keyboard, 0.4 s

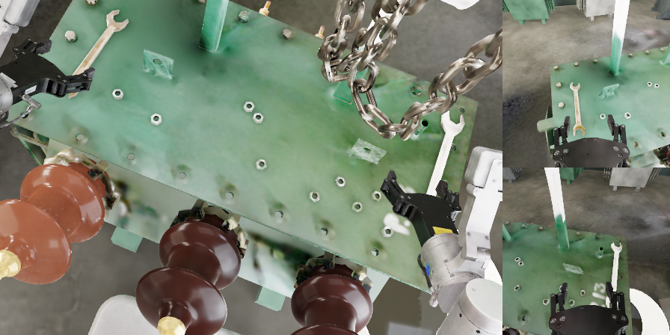R 347 708 221, 9 60 79, 99 3 -14, 70. L -168 723 391, 44 59 67, 84 -2 -54, 70. Camera 849, 14 94 31, 99 -14 0

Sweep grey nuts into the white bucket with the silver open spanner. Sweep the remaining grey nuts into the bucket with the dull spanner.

R> d34 f32 w5 k14 e6 j3 x43 L> a1 f27 w17 k13 q3 j8 x45
